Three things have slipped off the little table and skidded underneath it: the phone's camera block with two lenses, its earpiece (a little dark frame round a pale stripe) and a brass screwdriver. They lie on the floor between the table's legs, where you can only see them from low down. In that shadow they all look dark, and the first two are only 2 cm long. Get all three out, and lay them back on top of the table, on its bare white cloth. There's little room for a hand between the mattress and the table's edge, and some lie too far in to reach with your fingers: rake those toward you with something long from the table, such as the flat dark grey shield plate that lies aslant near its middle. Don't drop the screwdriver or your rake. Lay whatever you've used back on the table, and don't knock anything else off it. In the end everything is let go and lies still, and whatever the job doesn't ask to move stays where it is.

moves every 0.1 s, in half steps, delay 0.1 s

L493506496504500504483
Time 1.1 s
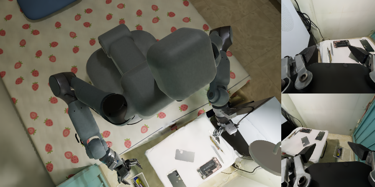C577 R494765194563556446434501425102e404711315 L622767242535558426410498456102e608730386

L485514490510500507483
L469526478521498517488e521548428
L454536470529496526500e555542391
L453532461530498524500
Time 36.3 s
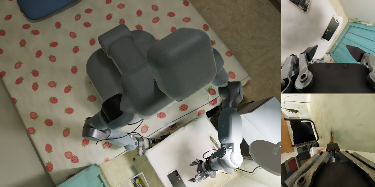C577 R541866240582556507444583496002e430751261 L568787195453579461472445422092e619742313

R477500488
R475502487500498500498
R475502487
R476502486
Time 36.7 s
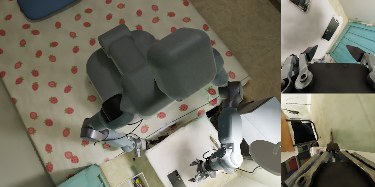C577 R537865238583556507444583496002e428750260 L568787195453579461472445422092e619742313

R475500487499496502498
R474500485
R472500479498492504498
R471500478500488504498
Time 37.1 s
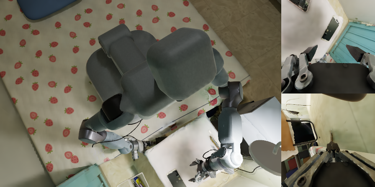C577 R532865236582557509443582494002e426748258 L568787195453579461472445422092e619742313

R464498469499486506498
R458500468499486506498
R457498469497490505498
R460500473497492505498
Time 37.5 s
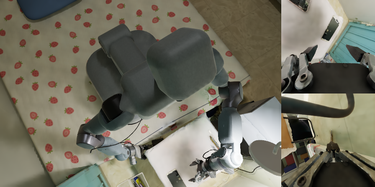C577 R523865230578560516441580487002e425745251 L568787195453579461472445422092e619742313

R471500486e494484472
R481500488e495486475
R490502497
hold
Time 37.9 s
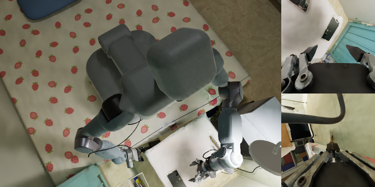C577 R519865228577561518440579486002e423742247 L568787195453579461472445422092e619742313

hold
hold
R504500502500498500498
R508498506500494500498
R512496511501482503498
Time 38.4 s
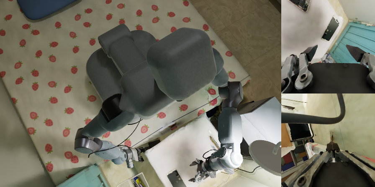C577 R520865228576561519440579485002e424742245 L568787195453579461472445422092e619742313

R516496513501472503498
R511496505499470502498
R507498504499470502498e535494444
R496500498500472500498e535492444
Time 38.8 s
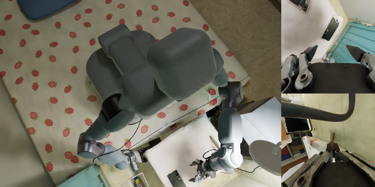C577 R522864231570563535444578472002e429742239 L568787195453579461472445422092e619742313

R481502488499474502498
R464506478498486504498
R465502471
R454502468498498504498
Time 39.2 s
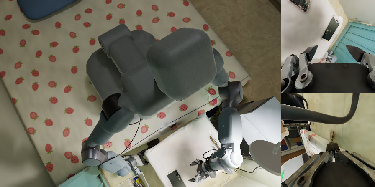C577 R518864228565563543447578466002e433741231 L568787195453579461472445422092e619742313

R450500461498496504498e501480471
R453498461497496505498e499478470
R453498461495496506498
R458494463494494508498
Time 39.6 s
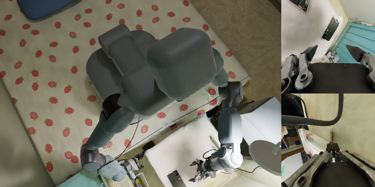C577 R508864221562565543446576463002e433737227 L568787195453579461472445422092e619742313

R460494464493492510498
R464492460492490512498
R465490462491486513498
R469490460488486514498e497464467
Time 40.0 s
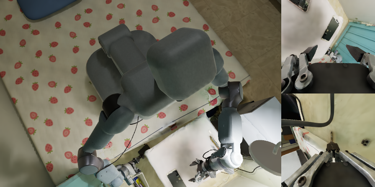C577 R500862213555572543443570456002e431733223 L568787195453579461472445422092e619742313

R471490459487486513498e497462467
R470490462488490514498
R469490464488496514498
R467492472489500512498
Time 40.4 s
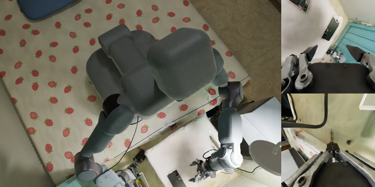C577 R494860205544580540441560446002e430726218 L568787195453579461472445422092e619742313

R468492475490506511498
R478494487494506508498
R484496496497506505498e490476488
R496498500e500482487
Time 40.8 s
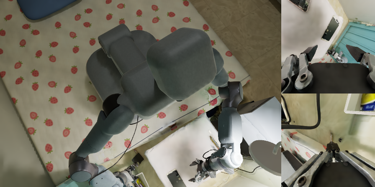C577 R489859200540585533434552446002e425722218 L568787195453579461472445422092e619742313

R495500502
hold
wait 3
R504490509501502498498
R508478515502504496498
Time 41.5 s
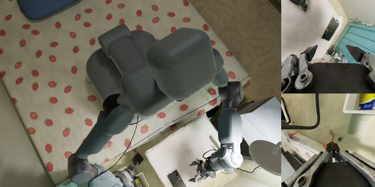C577 R488858201539586533434551446002e425720217 L568787195453579461472445422092e619742313

R520472541508514488498
R533472564513524482498
R538488584517528479498e476496521
R549496585516532477498e484510523
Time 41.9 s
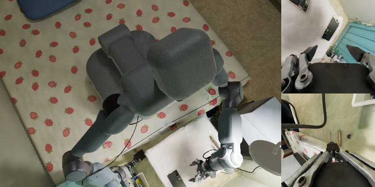C577 R494854209552579532432561459002e420718221 L568787195453579461472445422092e619742313

R555508582514528476498
R565514575513526473498
R579512557512526472498
R575514547510526476498
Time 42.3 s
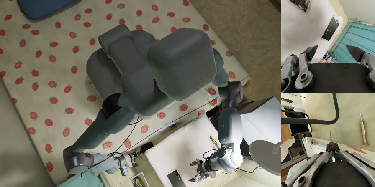C577 R507854224572564526439577479002e419724227 L568787195453579461472445422092e619742313

R575514538506524479498
R573512537505522478498
R571510531504520479498e521558556
R569510532504520484498e522556558
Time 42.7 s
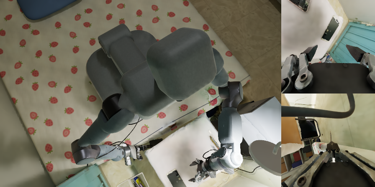C577 R524857233586549514452587493002e425737236 L568787195453579461472445422092e619742313

R571504524504520484498
R572502525503516486498
R575502520501512489498
R575502520501510489498
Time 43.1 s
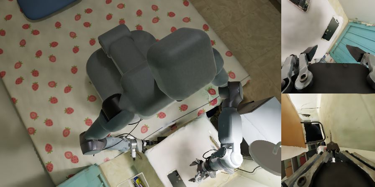C577 R540858239592540505460592500002e431746244 L568787195453579461472445422092e619742313

R579502513497506492498
R579504508e541532525
R583504504495496497498e546530519
R582504506492496498498
